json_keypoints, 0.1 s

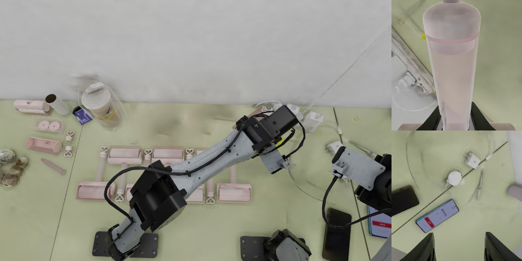R 168 -371 314, 36 -30 -88, 78 -42 46, 43. L 318 -193 133, 32 -32 -89, -46 77 -44, 20. Camera 57 11 811, 39 1 -92, 3 -100 0
{"right": {"points": [124.9, -335.0, 420.2, 143.1, -357.8, 299.6, 192.7, -384.3, 328.8]}, "left": {"points": [279.8, -154.9, 239.8, 308.9, -177.9, 123.9, 327.4, -209.0, 141.7]}}

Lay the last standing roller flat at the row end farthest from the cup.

{"right": {"points": [125.0, -334.9, 420.4, 143.1, -357.6, 299.8, 193.1, -384.3, 329.1]}, "left": {"points": [260.0, -170.6, 223.3, 283.9, -183.1, 106.0, 290.0, -201.5, 110.9]}}
